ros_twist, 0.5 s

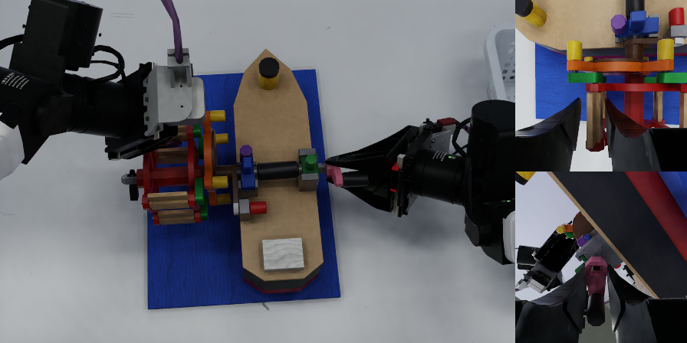R 309 -98 111, 35 87 -34, -63 -5 -78, 21. L 336 102 152, 18 -75 -64, -98 -8 -18, 24. Camera 4 4 860, 37 0 -93, 2 -100 1

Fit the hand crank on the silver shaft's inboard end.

right_twist: {linear: {x: 0.000, y: 0.004, z: 0.000}, angular: {x: 0.00, y: 0.00, z: 0.00}}
right_gripper: {position: 0.000}
left_twist: {linear: {x: 0.000, y: 0.000, z: 0.000}, angular: {x: 0.00, y: 0.00, z: 0.00}}
left_gripper: {position: 0.024}
